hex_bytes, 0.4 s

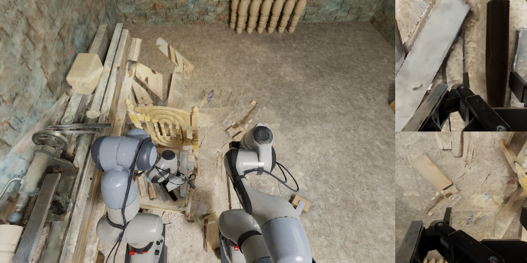R 229 936 545, 0 92 40, -100 1 -3, 88. L -170 1311 482, -7 99 -10, -83 -12 -55, 56. Camera 1357, 0 83 56, 100 0 0

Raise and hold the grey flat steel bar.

96DA3FCA17EB9387FD0004BC5837D38CF7EA75A3CF
